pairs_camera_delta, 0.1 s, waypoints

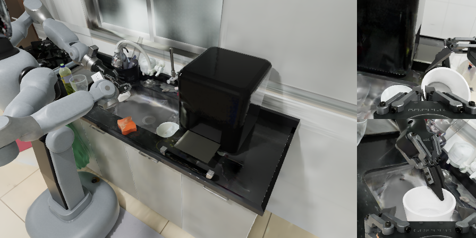R -287 -129 1140, -1 -11 99, 87 -50 -4, 99. L -271 -160 1157, 79 61 -5, -43 50 -76, 7. Camera 989, -1 -74 -67

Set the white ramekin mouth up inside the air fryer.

R: position x=+0 y=+0 z=+0 rotation rx=+0.3 ry=-0.2 rz=+0.0 grip=-7 | L: position x=+0 y=+1 z=+1 rotation rx=-0.2 ry=+0.3 rz=-0.5 grip=-7
